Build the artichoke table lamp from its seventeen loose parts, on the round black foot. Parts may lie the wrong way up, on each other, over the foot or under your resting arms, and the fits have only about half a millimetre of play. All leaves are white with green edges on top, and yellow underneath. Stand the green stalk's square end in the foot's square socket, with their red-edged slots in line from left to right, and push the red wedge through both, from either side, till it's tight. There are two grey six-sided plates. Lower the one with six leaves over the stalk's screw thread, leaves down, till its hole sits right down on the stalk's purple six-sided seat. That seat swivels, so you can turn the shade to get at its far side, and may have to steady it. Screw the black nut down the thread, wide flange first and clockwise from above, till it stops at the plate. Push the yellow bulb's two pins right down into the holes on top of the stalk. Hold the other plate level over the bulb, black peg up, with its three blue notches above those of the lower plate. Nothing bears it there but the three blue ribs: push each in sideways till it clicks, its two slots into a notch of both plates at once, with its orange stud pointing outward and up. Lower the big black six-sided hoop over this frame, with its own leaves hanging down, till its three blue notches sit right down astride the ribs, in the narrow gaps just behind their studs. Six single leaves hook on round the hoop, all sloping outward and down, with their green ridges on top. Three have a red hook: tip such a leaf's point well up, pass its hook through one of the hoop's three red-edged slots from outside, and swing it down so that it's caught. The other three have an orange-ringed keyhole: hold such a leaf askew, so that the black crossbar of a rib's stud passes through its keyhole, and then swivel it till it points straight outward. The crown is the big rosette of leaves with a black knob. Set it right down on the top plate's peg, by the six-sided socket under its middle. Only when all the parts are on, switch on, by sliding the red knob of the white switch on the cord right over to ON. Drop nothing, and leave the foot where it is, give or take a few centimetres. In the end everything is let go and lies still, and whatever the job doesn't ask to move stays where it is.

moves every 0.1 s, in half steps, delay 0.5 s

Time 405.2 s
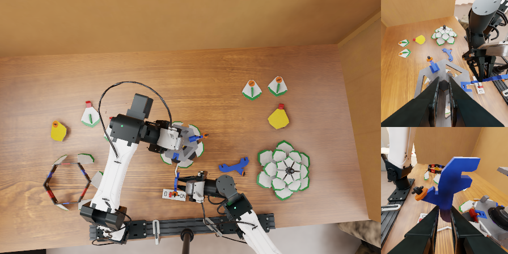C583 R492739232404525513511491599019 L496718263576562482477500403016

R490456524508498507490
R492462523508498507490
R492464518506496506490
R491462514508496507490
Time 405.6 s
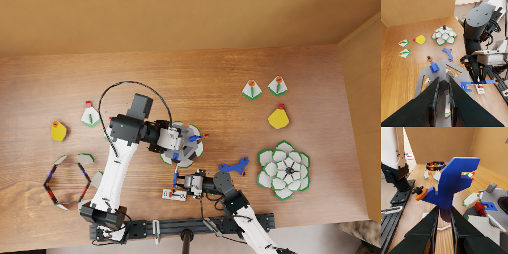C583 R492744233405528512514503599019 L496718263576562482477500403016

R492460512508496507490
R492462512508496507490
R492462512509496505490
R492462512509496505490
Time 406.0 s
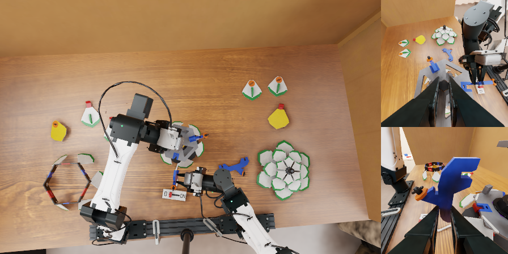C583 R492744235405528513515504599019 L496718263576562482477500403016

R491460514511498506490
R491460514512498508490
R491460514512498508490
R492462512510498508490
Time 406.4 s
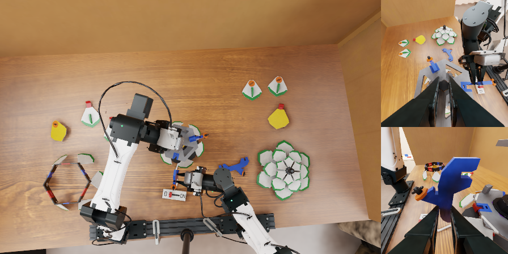C583 R492744235405528512514505599019 L496718263576562482477500403016

R492466510509498505490
R492466510509498505490
R492464512509498505490
R492464512509498505490
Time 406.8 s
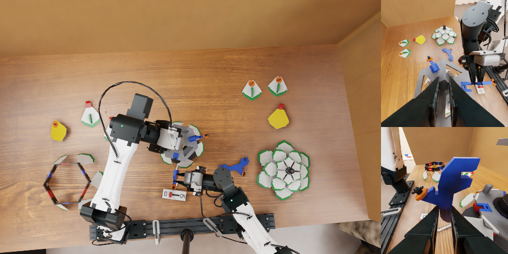C583 R492743235405528512514505599019 L496718263576562482477500403016

R492464512509498505490
R492464512511498506490
R492462512510498508490
R492462512510498508490
R492464512511498506490
R492466512509498505490
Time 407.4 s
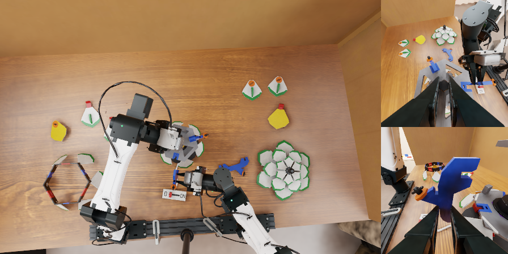C583 R492744235405528512514505599019 L496718263576562482477500403016

R492466512509498505490
R492466510509498505490
R492464512509498505490
R492464512509498505490
R492464512509498505490
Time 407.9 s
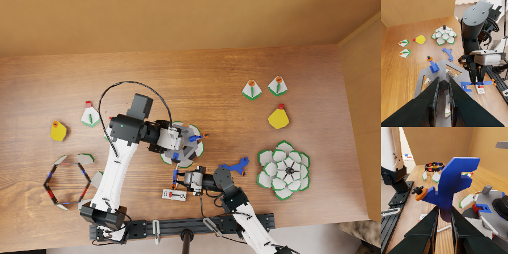C583 R492743235405528512514504599019 L496718263576562482477500403016

R492462512510498508490
R492462512510498508490
R492464512511498506490
R492466512509498505490
R492464512509498505490
R492464512509498505490
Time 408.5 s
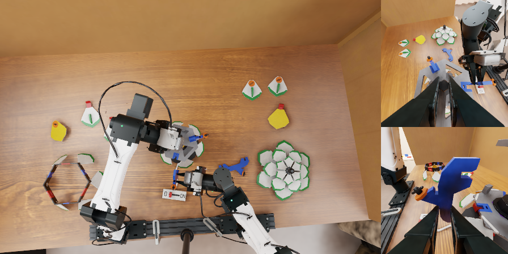C583 R492744235405528512514505599019 L496718263576562482477500403016

R492464512509498505490
R492464512511498506490
R492462512510498508490
R492462512511498506490
R492464512511498506490
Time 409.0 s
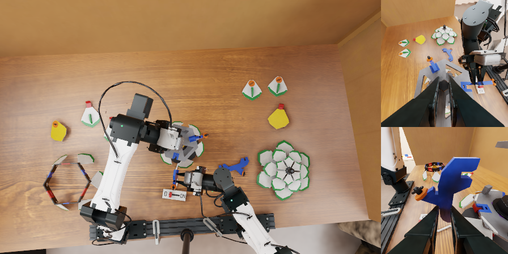C583 R492743235405528512514505599019 L496718263576563482477500403016

R492464512511498506490
R492464512511498506490
R492464512509498505490
R492464512511498506490
R492468510509498505490
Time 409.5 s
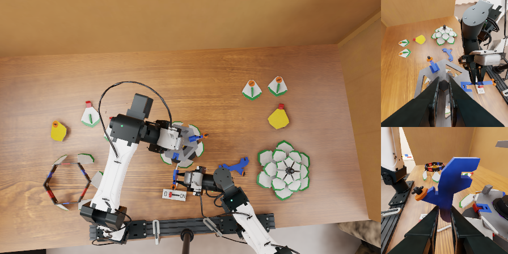C583 R492743235405528512514504599019 L496718263576563482477500403016

R495472507507498505490
R495472507507498505490
R494472506507498505490
R494472506509498505490
R495472509509498505490
R495472507507498505490
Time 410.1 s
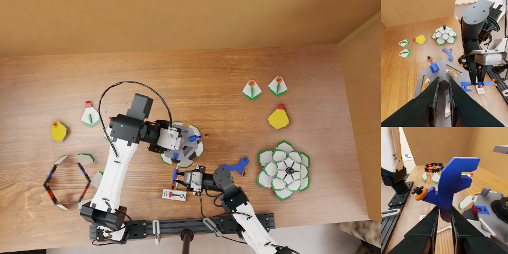C583 R491742236405528513514504599019 L496718263576563482477500403016

R494472506507498505490
R493472508509498505490
R495472507509498505490
R495472507507498505490
R494472506507498505490
R494472506509498505490
R495472507509498505490
R495472507507498505490
R494472506507498505490
R494472506509498505490
R495472507509498505490
R495472507507498505490
R494472506507498505490
R494472506509498505490
R495472507509498505490
R495472507507498505490
R494472506507498505490
R495472507509498505490
R495472507509498505490
R494472506507498505490
R494472506507498505490
R495472507509498505490
R495472507509498505490
R495472507507498505490
R494472506507498505490
R494472506509498505490
R495472507509498505490
R495472507507498505490
R494472506507498505490
R494472506509498505490
R495472507509498505490
R495472507507498505490
R495472507507498505490
R490462505510496508490
R487452502513496511490
R483448505516500510490
R482448509514506509490
R479448512514510509490
R478448516514512509490
R480450516512514508490
R480448516512514508490
R486456521511510506490
R493466525509508505490
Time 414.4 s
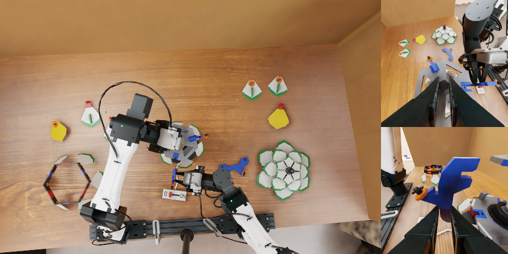C583 R490740236404525515515500599019 L496718263576563482477500403016

R496472524509504505490
R498476523507502505490
R497478522506502502490
R498474525507500505490
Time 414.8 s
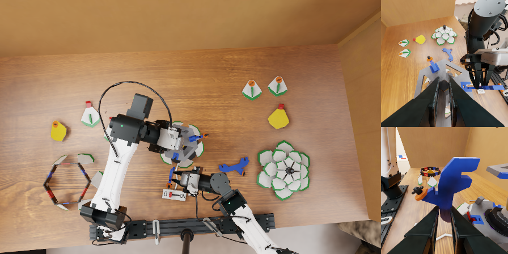C583 R488738238405524521521497598019 L496718263576563482477500403016

R497472522507500505490
R499476521508498503490
R497472520509498503490
R497472516507498505490
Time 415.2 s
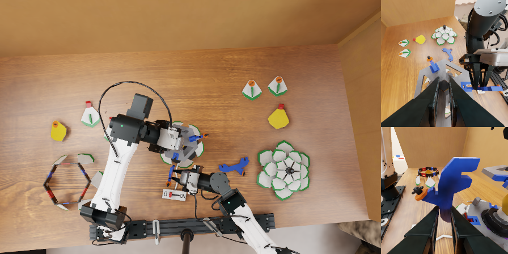C583 R488738239406524523523496597019 L496718263576563482477500403016

R494476511507496505490
R493476508507496505490
R493476508507498505490
R495472509507498505490
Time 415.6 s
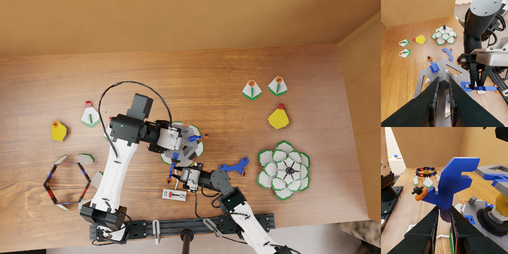C583 R489737242406524524524496597019 L496718263576563482477500403016

R495472509507498505490
R495472509507498505490
R495472509507498505490
R495472509507498505490
